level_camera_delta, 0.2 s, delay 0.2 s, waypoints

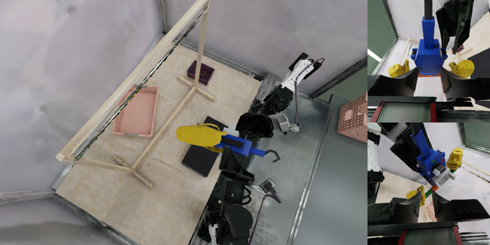R 201 649 158, -65 -26 -71, -41 -66 62, 33. L 148 598 91, 24 -8 97, 30 95 1, 62. Camera 1007, 0 95 31, 100 0 0

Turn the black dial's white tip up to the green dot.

R506473532536486518501 L499487498494505479460
